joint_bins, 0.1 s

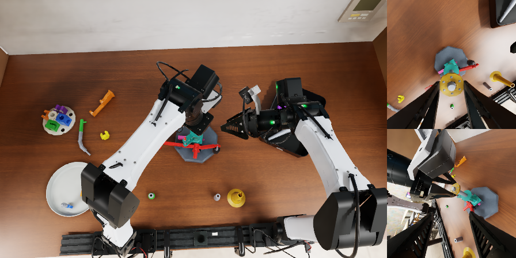R joints 2 89 67 -50 -63 -17, 304 -84 228, 10 90 -42, 57 -40 -72, 63. L joints -36 109 105 -73 1 4, 329 7 195, 16 -15 -97, -66 -75 1, 42. Camera 30 31 903, 37 -2 -93, -5 -100 0

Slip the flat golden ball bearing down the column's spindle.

128 128 128 128 128 128 172 127 129 129 127 128 128 0
